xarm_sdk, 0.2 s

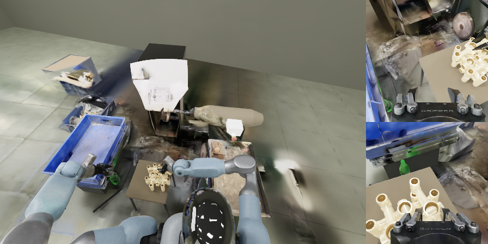R 434 265 587, 29 57 -77, 90 -45 1, 34. L 323 516 735, 46 -24 -85, -45 -89 0, 60. Camera -49 73 1656, 67 4 -74, 10 -99 3
right.set_servo_cartesian([434.4, 264.7, 586.8, 179.5, -40.0, 63.8])
right.set_gripper_position(281)
left.set_servo_cartesian([322.6, 515.9, 735.3, 179.7, -31.4, -26.6])
left.set_gripper_position(492)

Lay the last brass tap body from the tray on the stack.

right.set_servo_cartesian([433.4, 263.6, 579.5, 179.6, -39.8, 63.8])
right.set_gripper_position(0)
left.set_servo_cartesian([322.6, 515.9, 735.2, 179.7, -31.4, -26.6])
left.set_gripper_position(494)
